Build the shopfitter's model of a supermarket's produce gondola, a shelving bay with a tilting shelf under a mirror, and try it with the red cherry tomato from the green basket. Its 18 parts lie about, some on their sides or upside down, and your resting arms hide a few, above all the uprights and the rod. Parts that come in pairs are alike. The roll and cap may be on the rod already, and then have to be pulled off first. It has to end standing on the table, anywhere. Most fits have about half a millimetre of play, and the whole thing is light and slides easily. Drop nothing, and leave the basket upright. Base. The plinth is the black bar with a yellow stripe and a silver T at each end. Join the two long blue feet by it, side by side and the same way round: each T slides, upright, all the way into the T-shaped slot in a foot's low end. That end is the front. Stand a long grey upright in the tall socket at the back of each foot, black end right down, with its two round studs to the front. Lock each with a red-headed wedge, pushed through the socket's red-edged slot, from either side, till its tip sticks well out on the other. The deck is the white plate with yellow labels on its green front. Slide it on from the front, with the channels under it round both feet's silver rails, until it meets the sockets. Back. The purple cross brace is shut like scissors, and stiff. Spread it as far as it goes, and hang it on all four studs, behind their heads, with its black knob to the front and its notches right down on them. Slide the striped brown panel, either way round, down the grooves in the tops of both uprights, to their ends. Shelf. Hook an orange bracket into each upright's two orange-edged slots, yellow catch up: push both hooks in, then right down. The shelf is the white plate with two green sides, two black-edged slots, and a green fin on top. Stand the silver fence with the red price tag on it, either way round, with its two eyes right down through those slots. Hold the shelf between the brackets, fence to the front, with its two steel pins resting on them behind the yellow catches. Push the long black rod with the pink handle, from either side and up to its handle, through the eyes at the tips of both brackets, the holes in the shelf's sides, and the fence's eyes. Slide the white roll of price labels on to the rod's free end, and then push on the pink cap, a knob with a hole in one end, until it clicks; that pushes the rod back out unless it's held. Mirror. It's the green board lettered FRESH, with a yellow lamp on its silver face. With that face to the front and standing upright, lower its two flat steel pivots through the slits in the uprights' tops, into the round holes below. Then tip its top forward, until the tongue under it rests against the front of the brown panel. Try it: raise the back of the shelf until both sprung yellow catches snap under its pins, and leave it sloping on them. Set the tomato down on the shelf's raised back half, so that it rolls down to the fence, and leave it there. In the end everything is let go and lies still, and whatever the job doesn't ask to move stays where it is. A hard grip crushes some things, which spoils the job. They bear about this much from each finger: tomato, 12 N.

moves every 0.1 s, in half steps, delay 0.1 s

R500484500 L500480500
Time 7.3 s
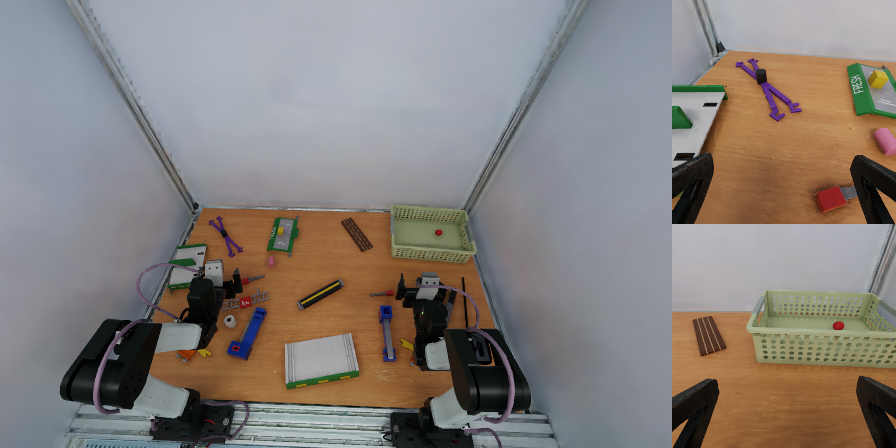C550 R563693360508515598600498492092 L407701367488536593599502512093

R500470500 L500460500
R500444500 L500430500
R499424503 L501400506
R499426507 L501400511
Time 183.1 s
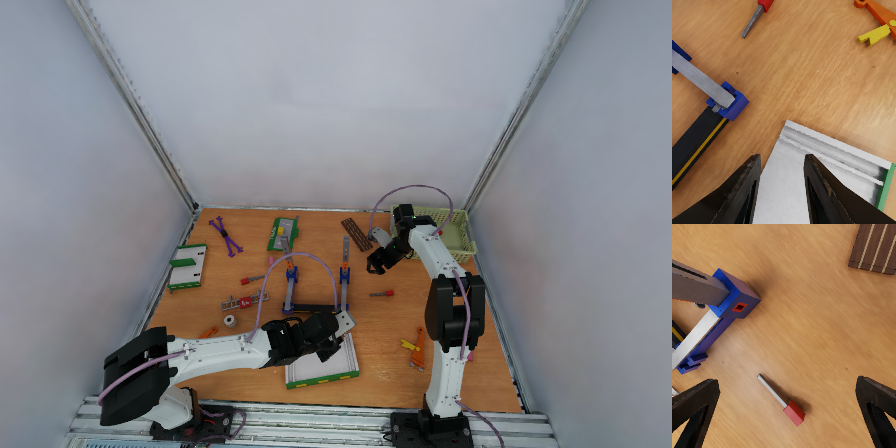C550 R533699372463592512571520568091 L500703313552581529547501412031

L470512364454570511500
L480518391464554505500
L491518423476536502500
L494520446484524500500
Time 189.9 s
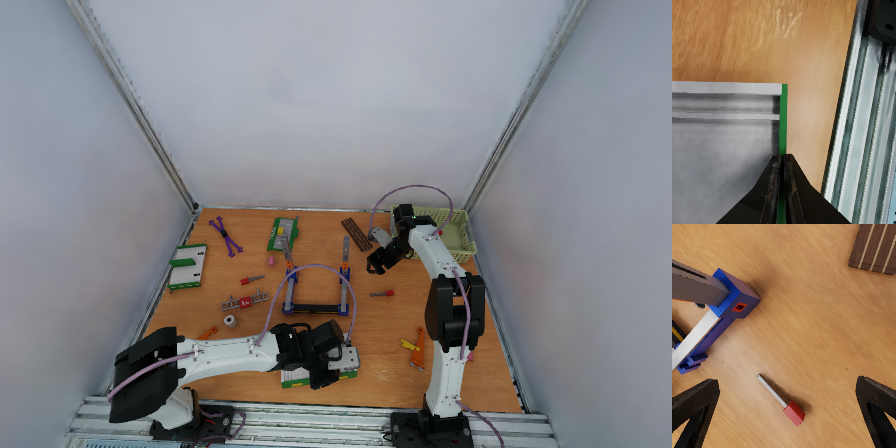C550 R533699372463592512571520568091 L501707292548587490515480403005

L526342545495478453496
L525306555494474442496
L519286553494474438496
R506478503505500502500 L505280543493476436496
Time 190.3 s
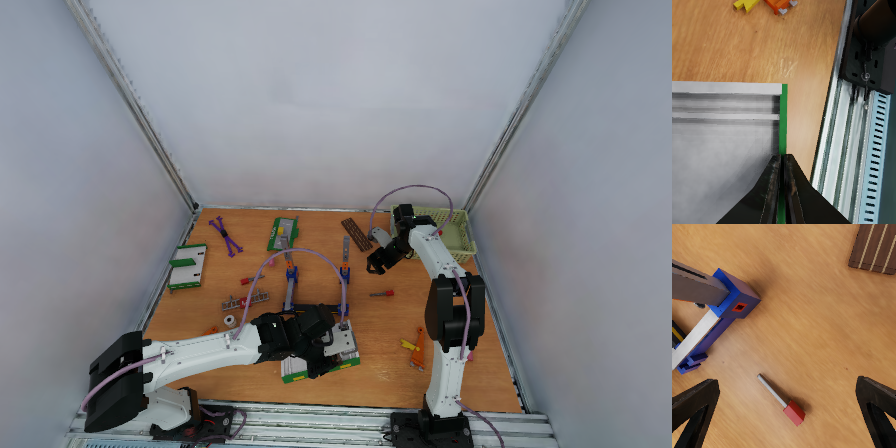C550 R533699372463592512571520568091 L502688298564576493521474406005

R511458508511500503500 L491284534491480437496
R523410508526504506460 L477286526494482438496
R533362512541508510460 L468286517494484438496
R540310506558510510460 L455288506496488438496
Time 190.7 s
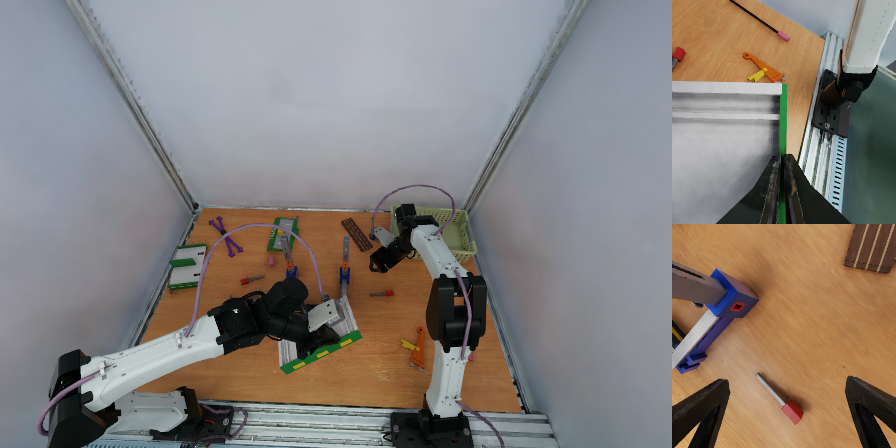C550 R535697373462592514572520567065 L500665303580560497523466409005

R539280497565512511477 L446288497499490439496
R534282484566512510482 L443306499498490442496
R531298474564512509494 L444324501495488444496
R514334472555516514500 L467384540477476449496
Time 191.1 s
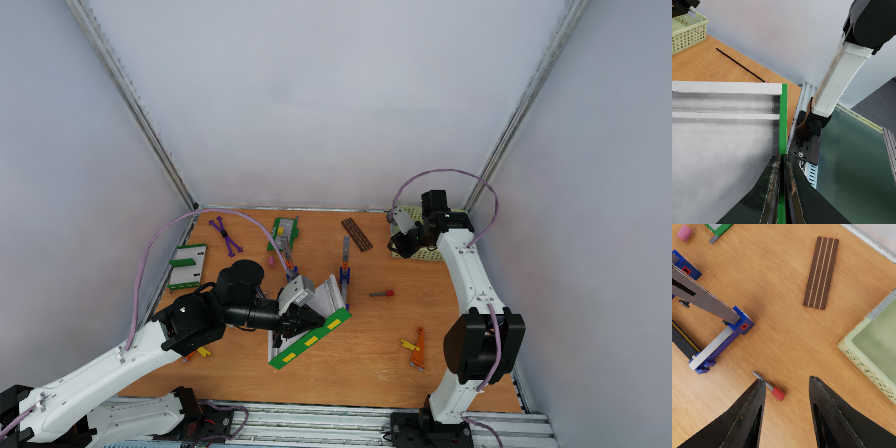C550 R542663371460580545576502565030 L490638303592538502520457412005

R499358473550520517500 L491434580461466453496
R454408486536530529500 L503478616446458454496
R423446500526538540500 L505514636434454454496
R389472505520544555500 L493522640432452450496
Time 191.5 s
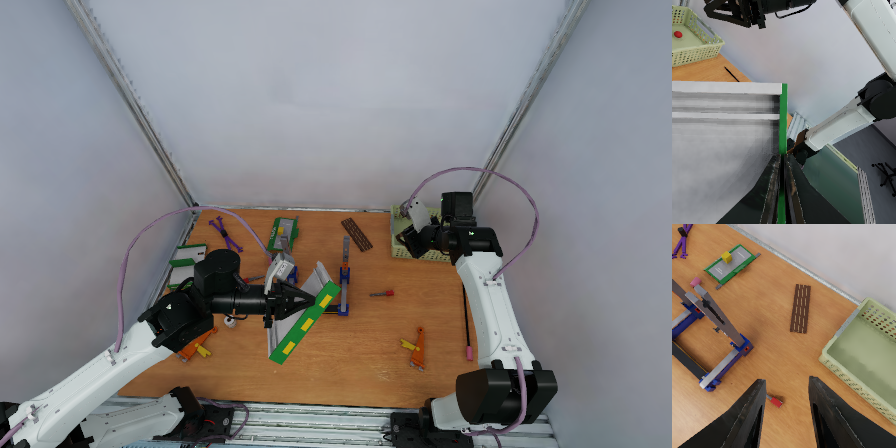C550 R539650365458567561583500556030 L488639317595528513529433432005

R385476509517550566500 L481512635437452441496
R393462503518554576500 L469494616446456438496
R399442497519556587500 L462484602453460437496
R407432484517554595500 L464468573468470445496
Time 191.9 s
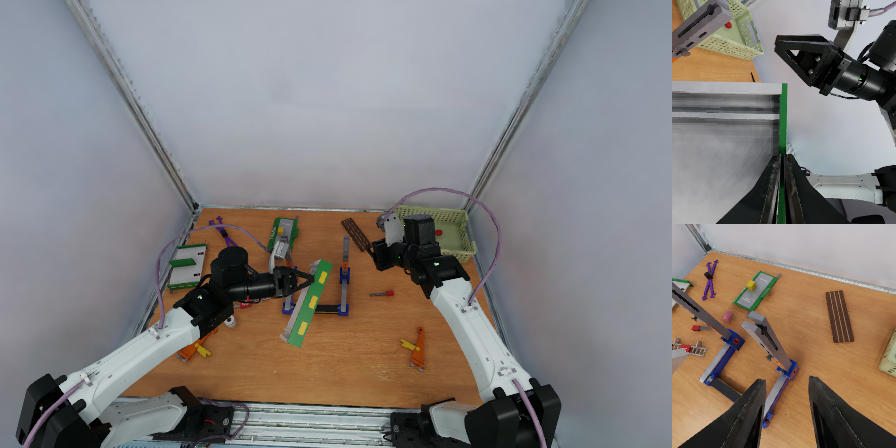C550 R518657360452557566587526541030 L484653336593522529530409471005

R413428474516550602500 L469456553481478451496
R426426463510544608500 L480446527495488462496
R435426455508538612500 L489442513507494471496
R448422446502532614500 L494446506511496478496
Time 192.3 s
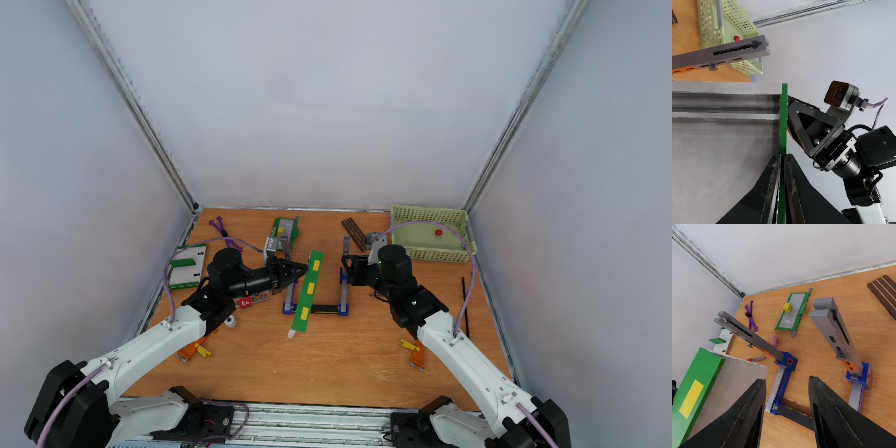C550 R505658352444541572577557527030 L481653342592514535520403486005

R458422439498528619500 L493454504514496484496
R466426432497522617500 L493460504513496486496
R471430429498518615500 L493462504513496486496
R479438423502514610500 L493464504514496488496
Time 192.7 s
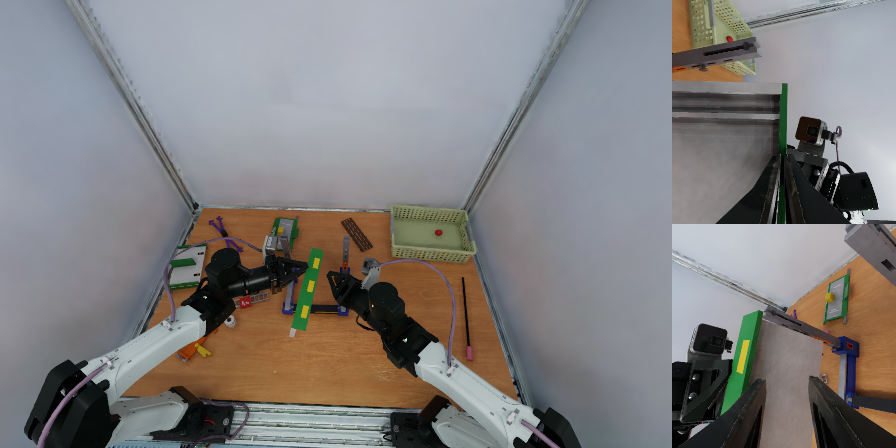C550 R494659337435518574541590514030 L482651342593511536516402487005

R488442418505512606500 L493466504512496489496
R504442427510512595500 L495468503511498492496
R517436439513516584500 L496474500511498494496
R517428477514518565500 L497482499507498496496
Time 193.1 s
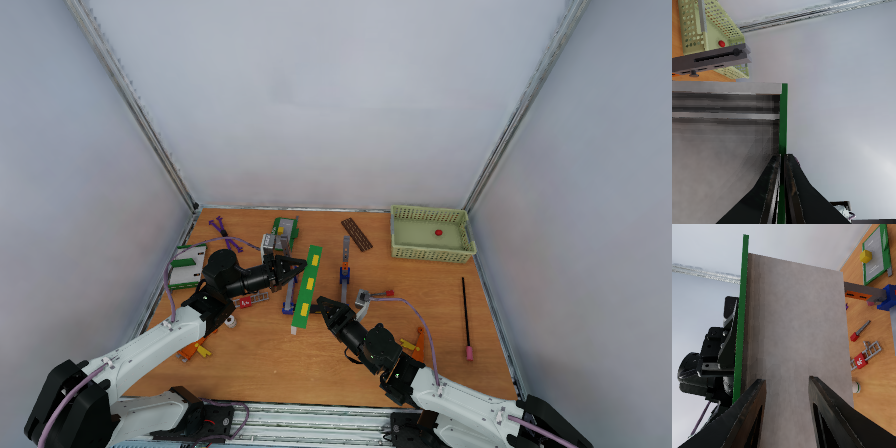C550 R488662324431500572512599511030 L481649343593506537513402484005

R510430506515518549500 L499490498
R510430527513518536500
R508436528511514528500 L501506502
R510434519511512526500 L501508502
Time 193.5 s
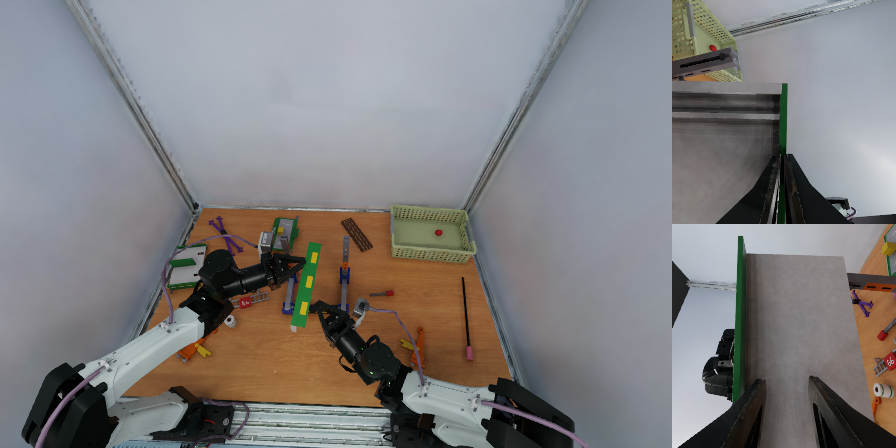C550 R487661322434489574498599513030 L481646342593503537511403481005

R510430515511510524500 L500508500
R511436512510510522500 L500506500
R511440512509510520500 L500506500
R511442512509510520500 L501504502
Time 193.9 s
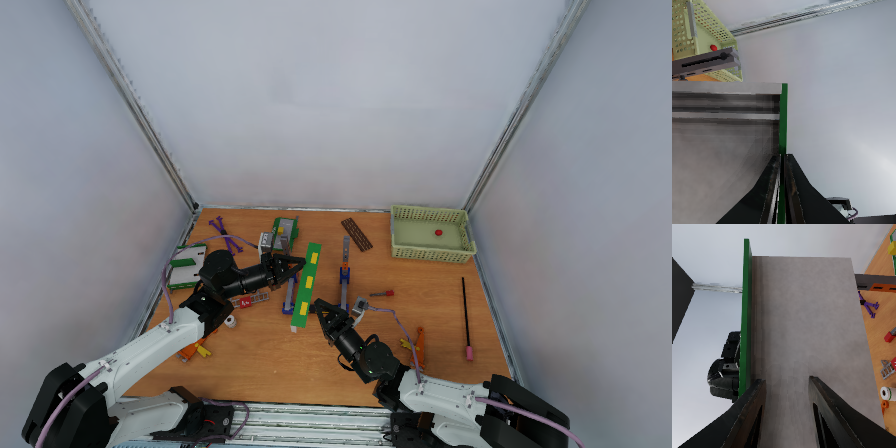C550 R487660323435487575495599514030 L481647342593503537511402481005

R511442512509510518500 L500504500
R509450509508508516500 L500504500
R510468506506506511500
R506488503
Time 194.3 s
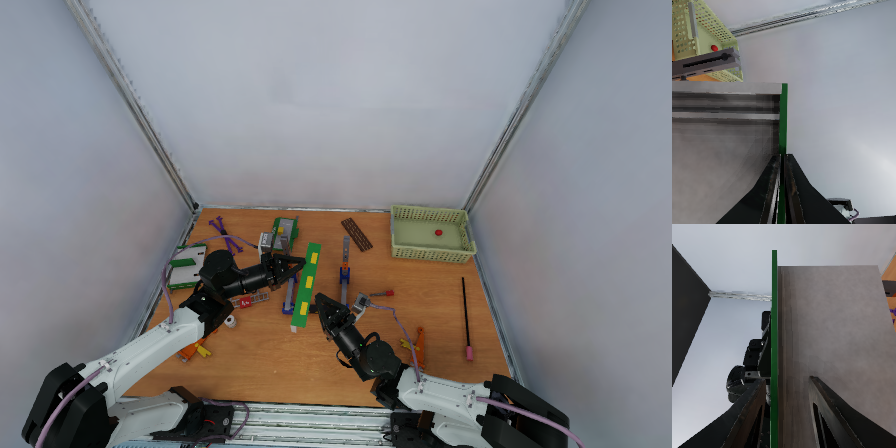C550 R487654324438480576489598517030 L481647342593504537511402481005

R503498501
hold
R499504498
R497504499
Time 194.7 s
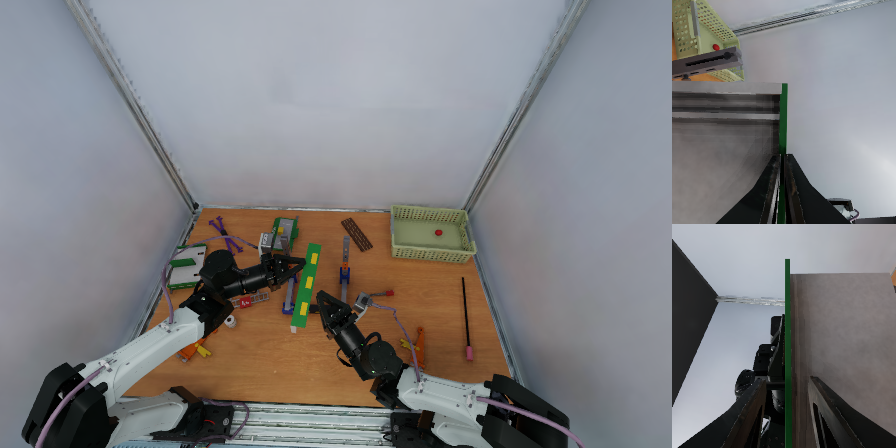C550 R488652325440478577487598518030 L481647342593504537512402482005

R497504499
R497504499
R497504499
R499504498
R500504500
R500504500
R490500512
R482496521
R477492528
R476498519
R480500513
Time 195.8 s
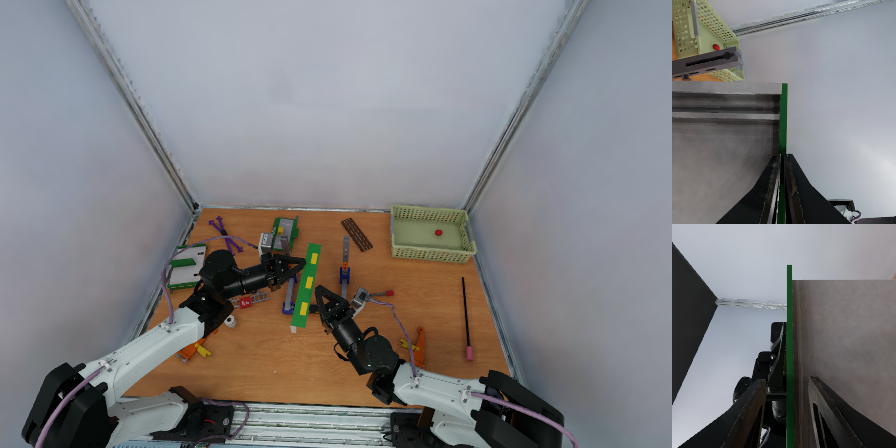C550 R487651329442478578488598519030 L481647342593504537512402482005

R481502510
R480498513
R480500513
R479500511
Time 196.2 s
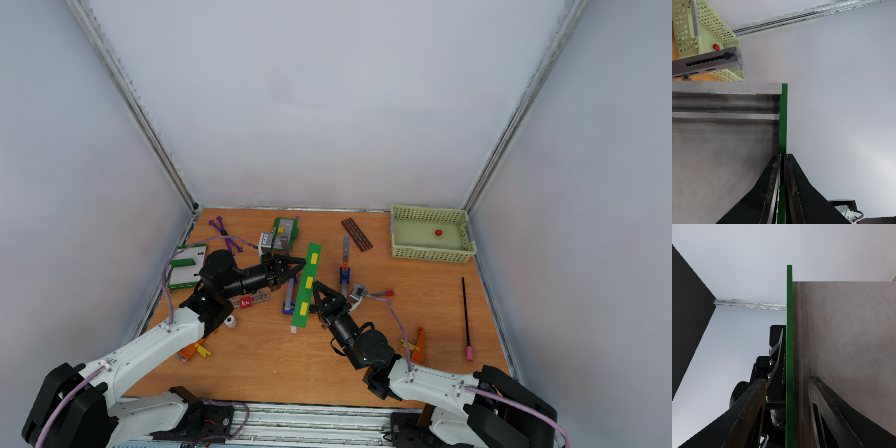C550 R485650331442478578488598519030 L481647342593504537512402482005

R480500513497496499500
R482502509
R487502505
R489506501
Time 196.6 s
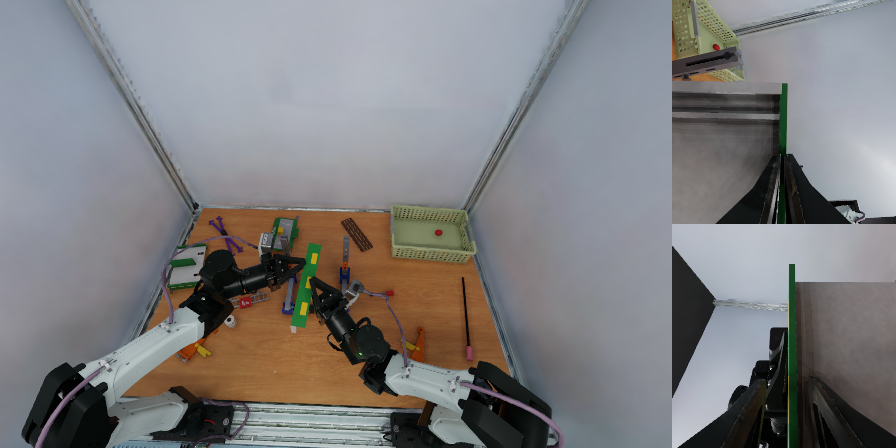C550 R483649332442478578488598519030 L481647342593504537512402482005

R491508500
R491506500
R491506500
R493504499
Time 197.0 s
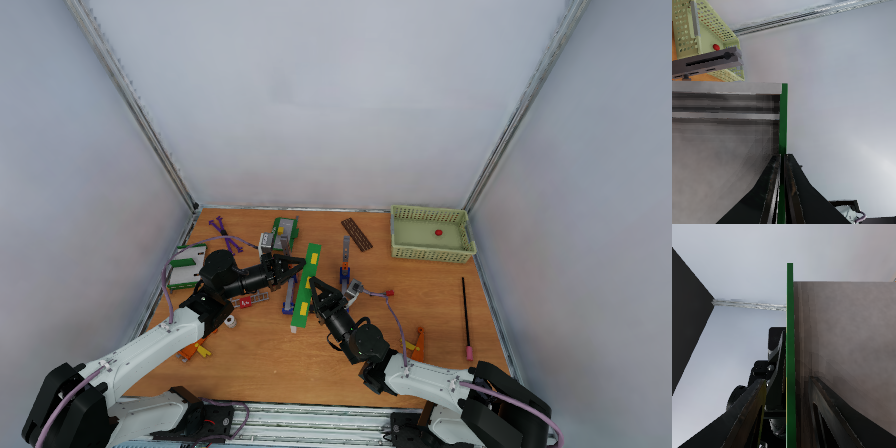C550 R483650332441479578489598518030 L481647342593504537512402482005

R495502498
hold
hold
hold
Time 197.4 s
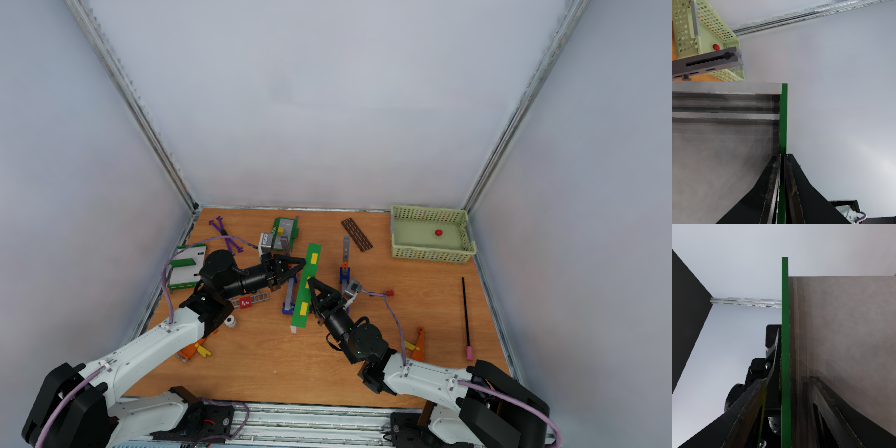C550 R482650332440479577488598517030 L481647342593504537512402482005

hold
R500498500501502502470
R500498500501502502470
R500498500501502502484
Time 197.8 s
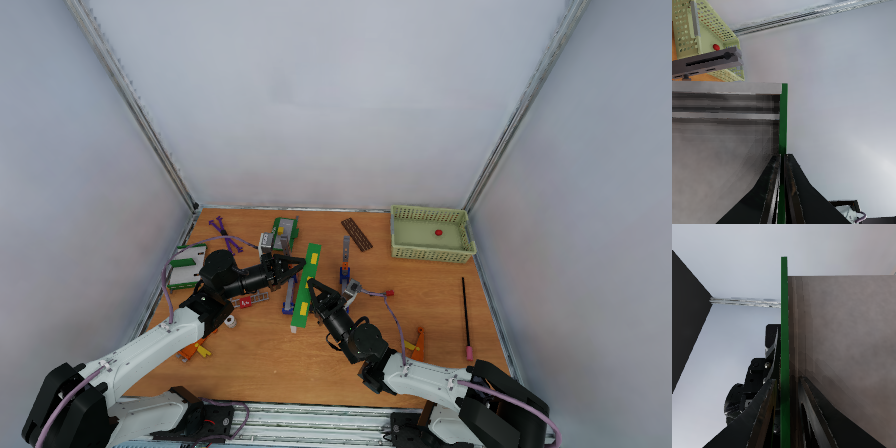C550 R482650332440479577488598517010 L481647342593505537512402482005

hold
R504498503
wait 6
L502498499502500499518
L500498500502500499518
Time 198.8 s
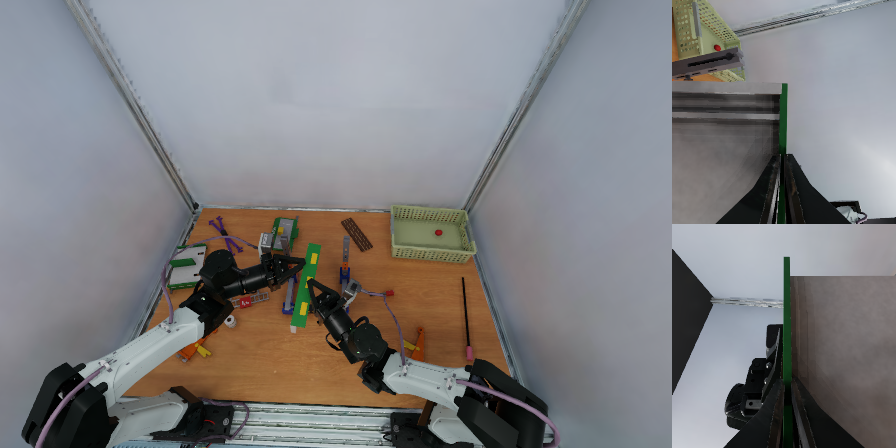C550 R482650332440479577488598518005 L480647343593505537512402482006

L500498500502500499516
R501492497 L500506500
R503492496 L502506499
R501492497 L500506500
R501492497 L500506500
R501494497 L500506500
R501494497 L500506500
R501494497 L480506493
R501494497 L458504484
R501494497 L441504475
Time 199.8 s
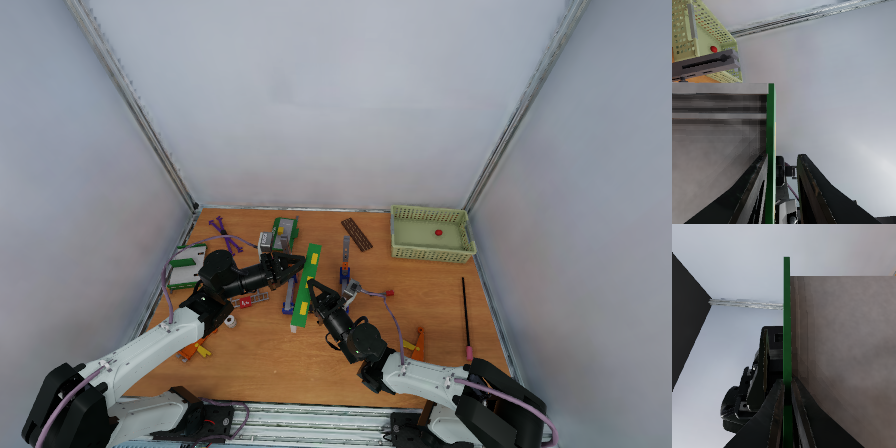C550 R482651333441480578489598517005 L480646342593503538511402481022

R501494497 L429506470
R501494497 L453514475496504505500
R501494497 L477530483489506506500
R501496497 L497538490486508508500
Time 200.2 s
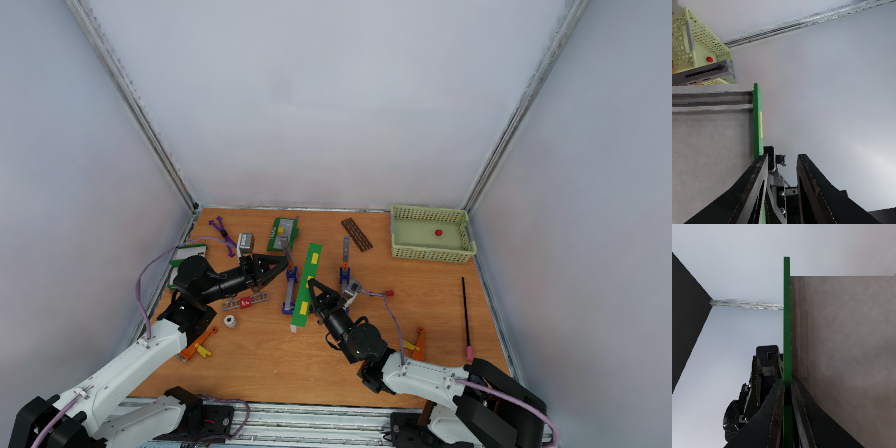C550 R483651333441479578488598517005 L470641339592498540509403476022

L500540496486506508500
L499538498488504507500
L498536501488502507500
L499532503489500506500
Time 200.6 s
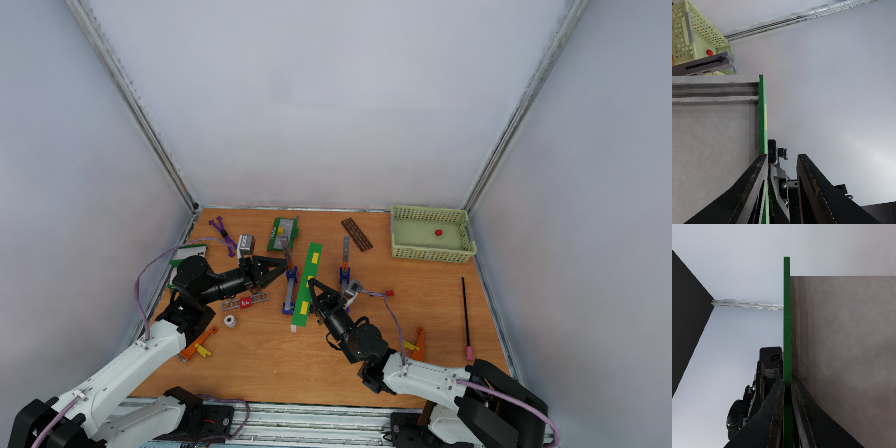C550 R483650333442479578488598518005 L470643338593500537509403478022

L499524503491500505500
L499514503
L498504501
hold
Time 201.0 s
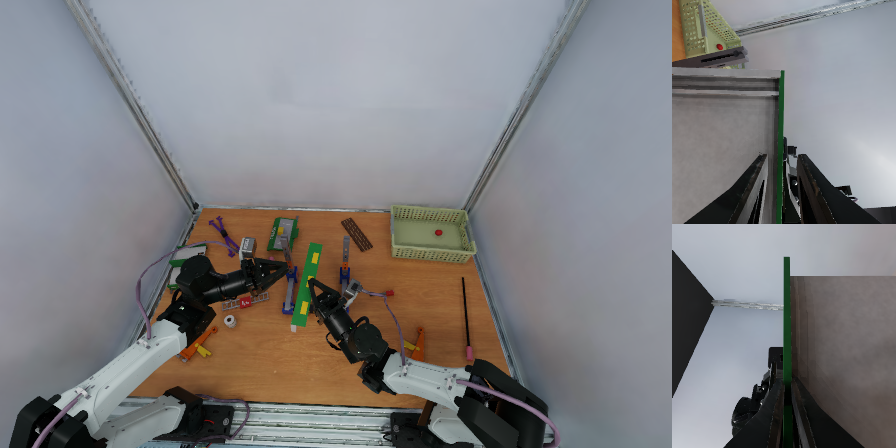C550 R483650333442479578488598518005 L470647338593504537512402482022

hold
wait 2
R495486516506502494495 L488514504500498504500
R490470532512504489495 L476532506498496513500
R481432567526510477495 L459570513494494526540
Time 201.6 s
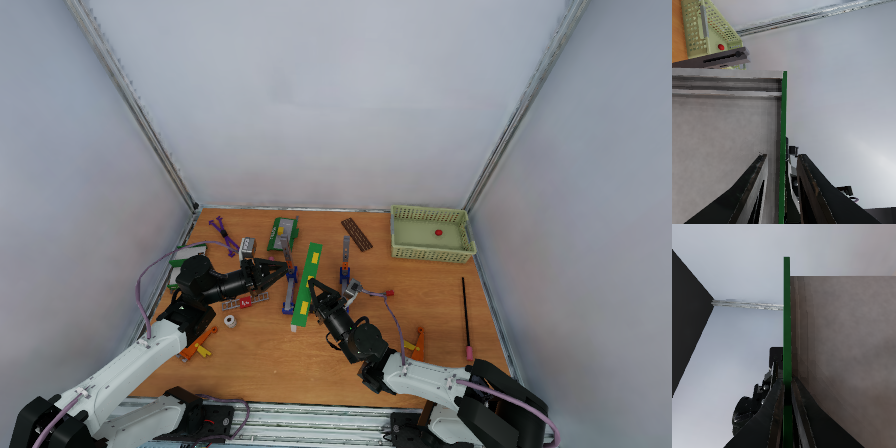C550 R483649333442478578489598519005 L469648339592506538513402483022

R472404597535514468495 L449602516491494539540
R472390617542516455495 L452632512493500554540
R475394622543518445495 L459656508494508565533
R468418597538510439495 L465666494494518569527
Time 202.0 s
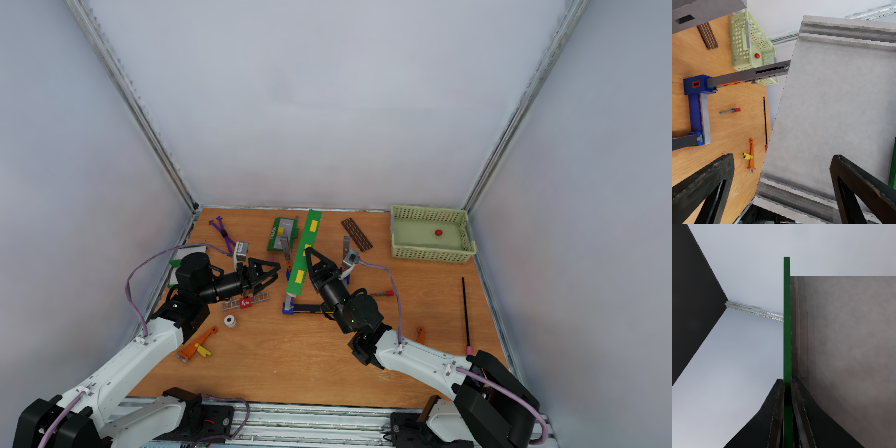C550 R482631347447469579499593536005 L462661342588523541531406487073

R456440571531504436495 L463658486497526570512
R423490496512486434495 L457636471502536567500
R394526437499470435495 L453624459503544564500
R382558382488458436495 L454614443503550560500
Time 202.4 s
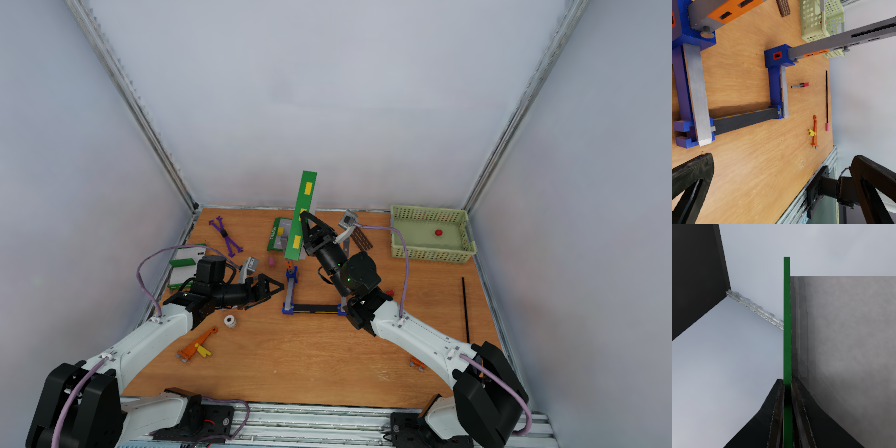C550 R476618356441471575524583550005 L455689339579556526560421486092

R387562347487452437495 L457606432502554555500
R414548331491450441495 L466578437503548544500
R438542329493452445495 L474552451504542532500
R459546327496452446495 L484524470503528519500
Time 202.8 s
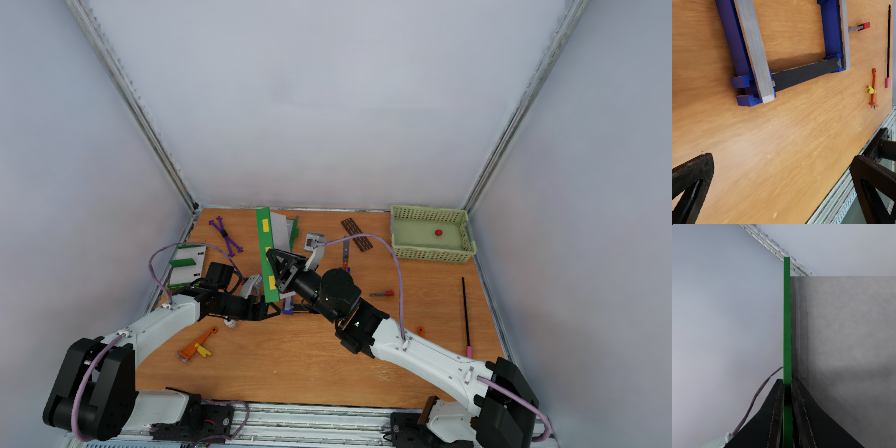C550 R460627330418496558533578553005 L450703330568572509571436471092

R472552325498452445495 L492510484502518512500
R493560322499450444495 L497498495501510506500
R508562324501450443495 L498494501502504504500
R532564326504448444495 L501492502
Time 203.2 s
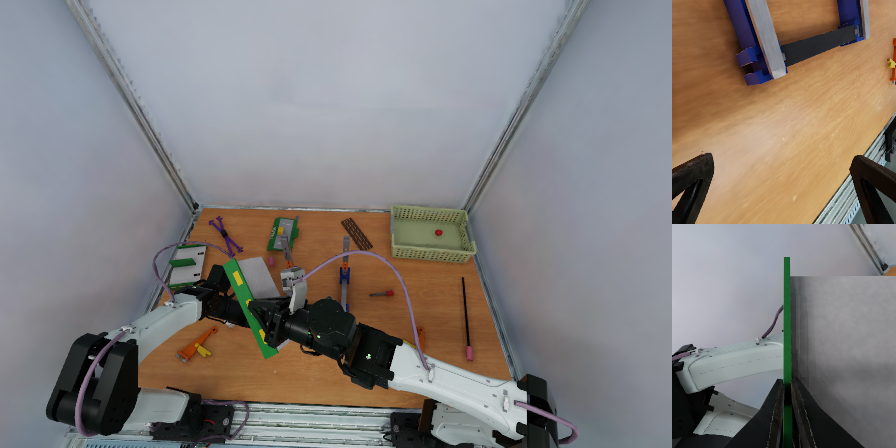C550 R456632306409514538536571560005 L449706327566575505572439466092

R548564327506448444495 L502490504
R571566335509446445495 L500492504
R585568341511446444495 L502492504
R603568354514444445495 L503496501
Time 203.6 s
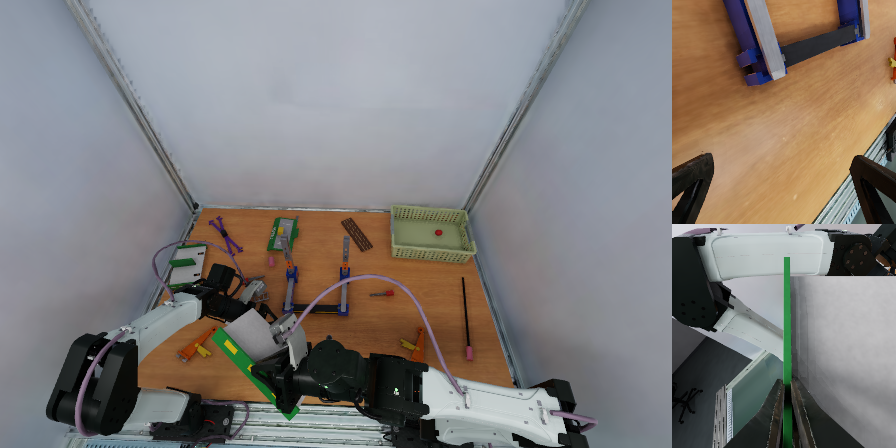C550 R464640275408538510532560573005 L448705328565575505572440465092

R615570363514444445495
R594586404521448450495
R569600438527454454495
R512630496538462461495
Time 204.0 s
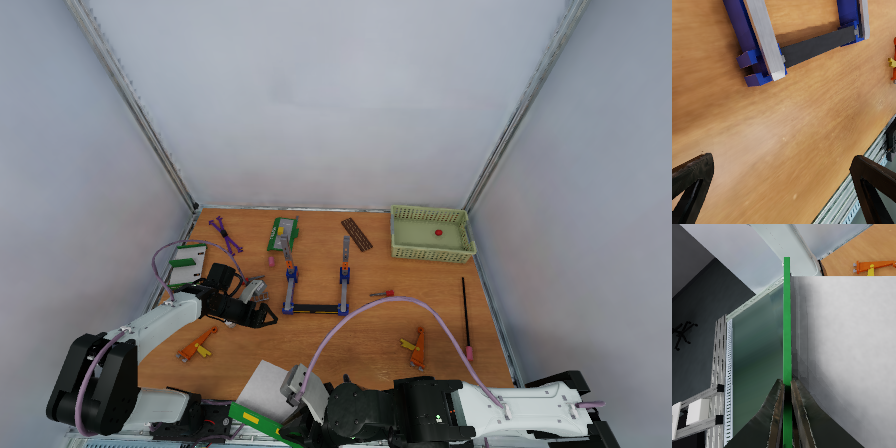C550 R477647257417555490522549585005 L448705328565576505572440466092

R471660531546468467495
R453688564549470469495
R443688585549470476495
R455666599544470485495
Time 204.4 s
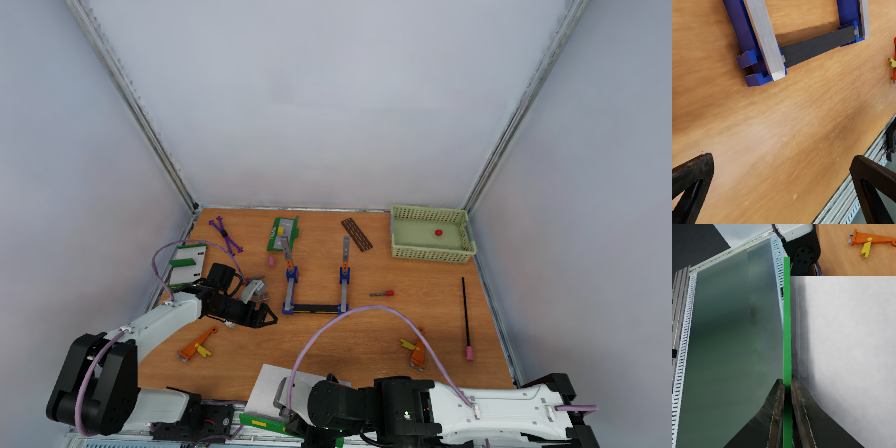C550 R475668263428569492518529594005 L448705328565576505572440466092

R465638607538470495495
R483626616535472502495
R498628619532472501495
R520620621527476504495
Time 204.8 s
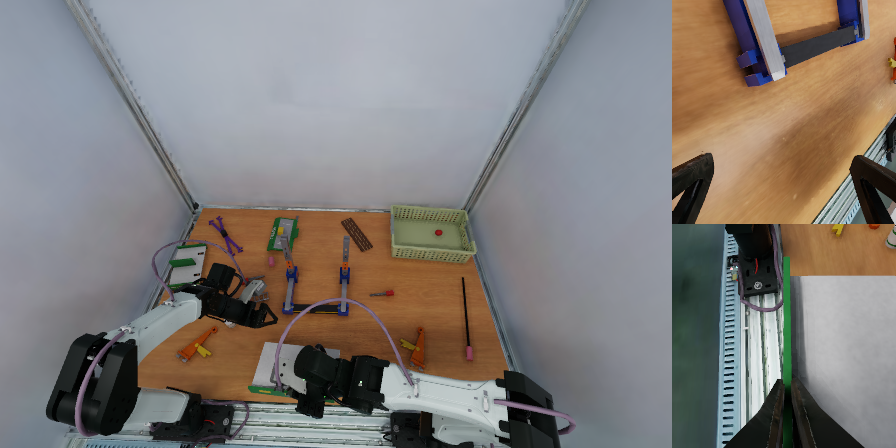C550 R471691281434575499512512599005 L448705328565576505572440466092

R531608622522478507495
R534578606516482509495
R531556588513484511495
R519534549507484510495
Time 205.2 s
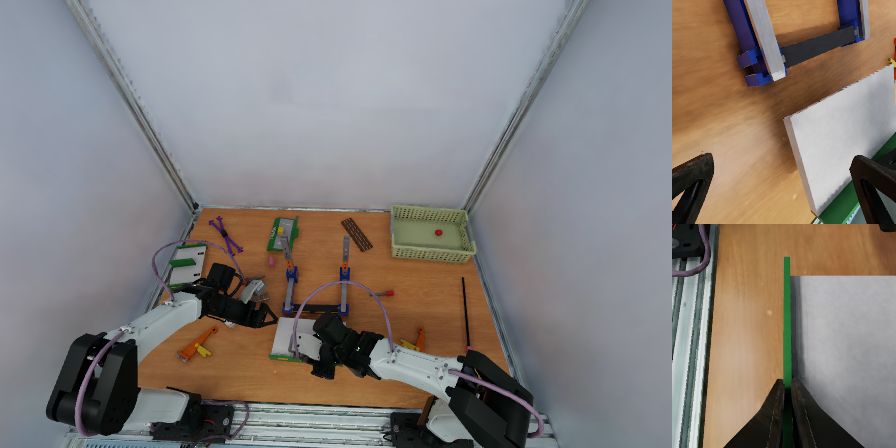C550 R478707306434575507511500599005 L448705328565576505572440466092

R510524522502484508495
R506522499497486504495
R507522487494488501495
R507522483493492499495
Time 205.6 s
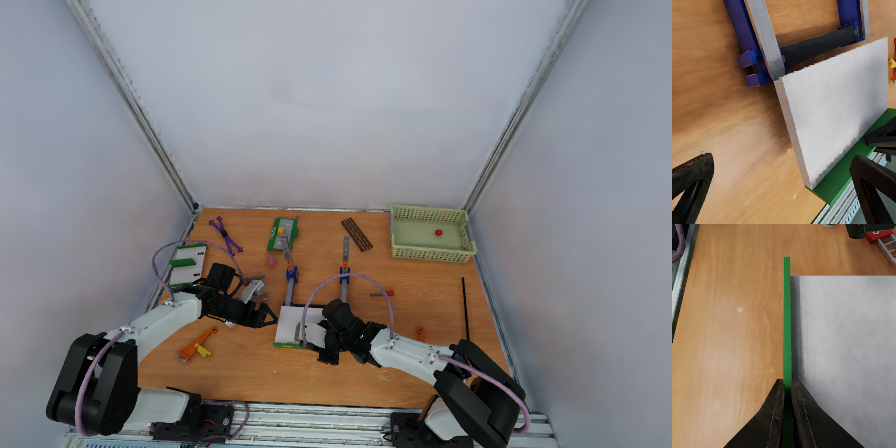C550 R478707310430571507506496600005 L448705328565576505572440466092

R508522485493494499495
R509524486492496498495
R510524485492496498495
R512524484491496496495
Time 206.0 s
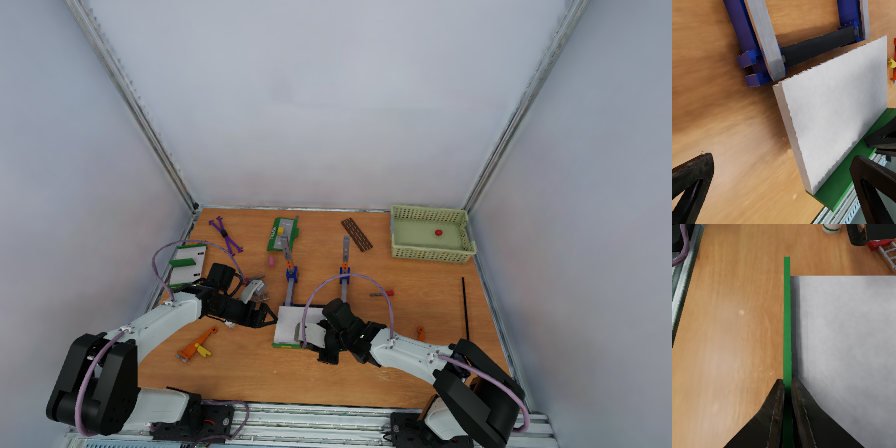C550 R478707310429571506505496600005 L448705328565576505572440466092

R510518488494498497495
R503508494
R503502496
hold
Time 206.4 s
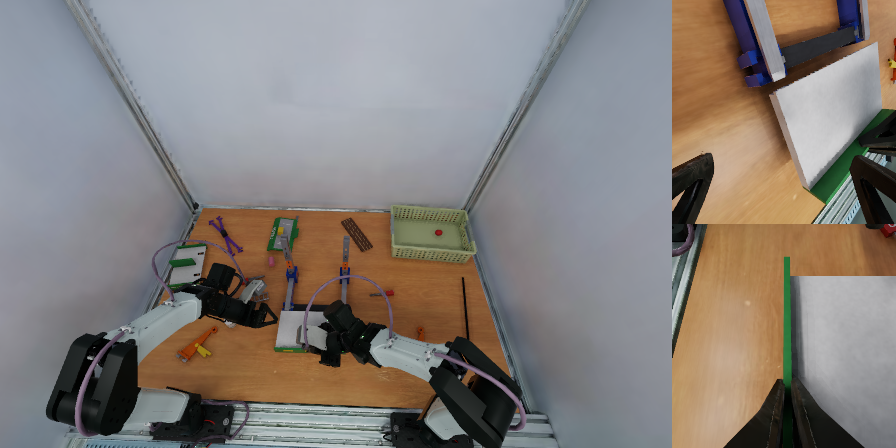C550 R479710308430571503503499600005 L448705328565576505572440466092

hold
R507502501
R511504503
R511502503
R508502502
hold
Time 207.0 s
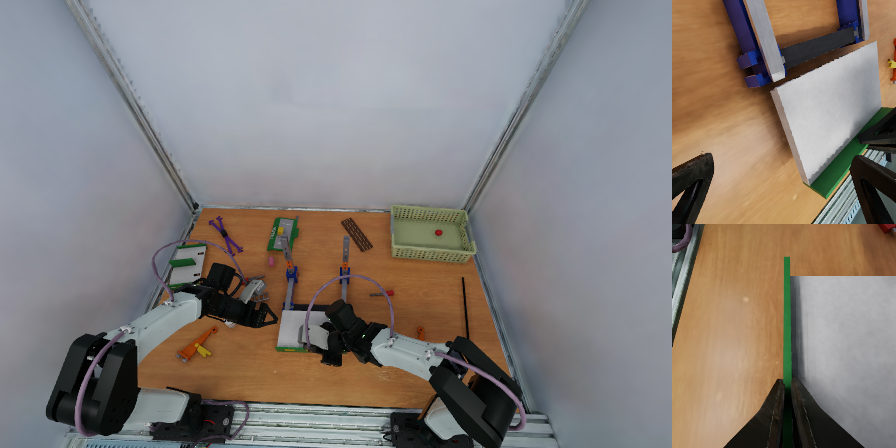C550 R480710309430572503504499600005 L448705328565576505572440466092

hold
hold
R501498502
R501498506498498501495
R502498508
